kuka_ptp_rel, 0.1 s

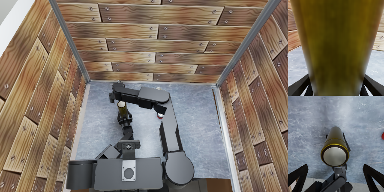R joints -84 -5 94 -67 -99 -65 76, 493 80 279, 0 0 -100, 11 -99 0, 99. L joints 13 1 -43 69 23 53 18, 495 82 104, 97 24 -1, 24 -97 0, 65. Camera -93 -45 1311, 52 -3 -86, -3 -100 1

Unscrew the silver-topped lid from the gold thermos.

R: PTP_REL {A1 0.98, A2 -0.15, A3 0.16, A4 0.53, A5 0.02, A6 0.49, A7 -1.18}
R: GRIP(100.0)
L: PTP_REL {A1 -0.04, A2 -0.04, A3 0.05, A4 0.06, A5 0.05, A6 -0.07, A7 0.04}
L: GRIP(23.3)
